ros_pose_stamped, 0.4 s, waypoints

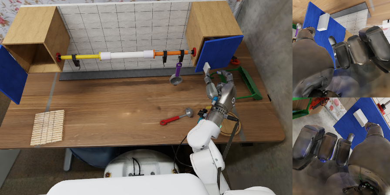R 468 -305 324, 95 18 -26, -18 98 0, 35, tips -47 -142 241, -43 -185 240, -19 -147 138, 2 -149 134, 22 -156 126. L 424 514 346, 8 -62 -78, 99 12 0, 36, tips -74 145 226, -73 191 227, -35 155 128, -17 158 123, 1 165 116. Camera 19 -17 903, 52 -2 -85, -5 -100 0
right_pose: {position: {x: 0.4685, y: -0.3047, z: 0.3241}, orientation: {x: -0.074, y: 0.790, z: 0.054, w: 0.607}}
right_gripper: {position: 0.0349}
right_thumb: {thumb_x: -0.0472, thumb_y: -0.1424, thumb_z: 0.2408}
right_index: {index_x: -0.0431, index_y: -0.1852, index_z: 0.2404}
right_middle: {middle_x: -0.0186, middle_y: -0.1473, middle_z: 0.1383}
right_ring: {ring_x: 0.0023, ring_y: -0.1495, ring_z: 0.1338}
right_little: {little_x: 0.0223, little_y: -0.1563, little_z: 0.1257}
left_pose: {position: {x: 0.4242, y: 0.5139, z: 0.3458}, orientation: {x: 0.626, y: 0.708, z: -0.218, w: 0.246}}
left_gripper: {position: 0.0360}
left_thumb: {thumb_x: -0.0736, thumb_y: 0.1451, thumb_z: 0.2262}
left_index: {index_x: -0.0730, index_y: 0.1908, index_z: 0.2268}
left_middle: {middle_x: -0.0353, middle_y: 0.1554, middle_z: 0.1276}
left_ring: {ring_x: -0.0167, ring_y: 0.1581, ring_z: 0.1234}
left_little: {little_x: 0.0015, little_y: 0.1648, little_z: 0.1164}

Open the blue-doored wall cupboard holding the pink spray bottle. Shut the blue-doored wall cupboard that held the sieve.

right_pose: {position: {x: 0.4907, y: -0.2995, z: 0.3177}, orientation: {x: -0.074, y: 0.790, z: 0.055, w: 0.607}}
right_gripper: {position: 0.0378}
right_index: {index_x: -0.0430, index_y: -0.1850, index_z: 0.2404}
right_ring: {ring_x: 0.0023, ring_y: -0.1496, ring_z: 0.1337}
left_pose: {position: {x: 0.4288, y: 0.5202, z: 0.3222}, orientation: {x: 0.581, y: 0.657, z: -0.321, w: 0.358}}
left_gripper: {position: 0.0383}
left_thumb: {thumb_x: -0.0735, thumb_y: 0.1454, thumb_z: 0.2262}
left_index: {index_x: -0.0728, index_y: 0.1902, index_z: 0.2267}
left_ring: {ring_x: -0.0167, ring_y: 0.1580, ring_z: 0.1235}
